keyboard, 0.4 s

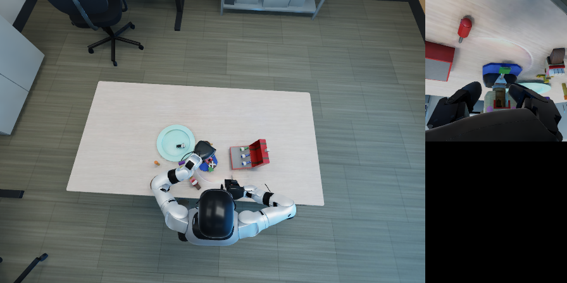R 83 1025 110, -37 67 65, -87 0 -50, 35, tips -10 60 131, -11 102 130, -47 41 57. L -17 919 225, 2 100 -4, 75 1 66, 33, tips 4 63 123, 4 105 130, 45 46 56. Camera 1132, 1 95 32, 100 -1 0

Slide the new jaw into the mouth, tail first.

R> a18 f9 s6 i1 q1 z8 L> a44 w17 i1 q6 j1 x33
